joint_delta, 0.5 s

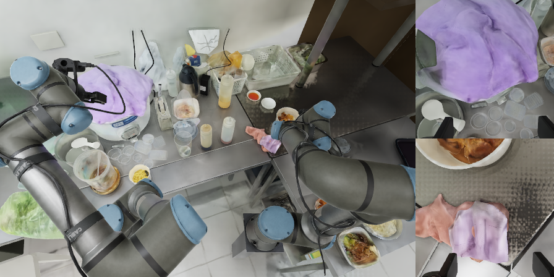R joints -99 -92 -128 -44 105 30, 429 -443 99, 16 20 -97, -60 -76 -26, 80. L joints -45 -53 -109 -85 72 41, 371 373 433, 49 2 -87, 2 -100 -2, 88. Camera -176 -35 1070, 53 -2 -85, 0 -100 2

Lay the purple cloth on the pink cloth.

R500578587334500500507
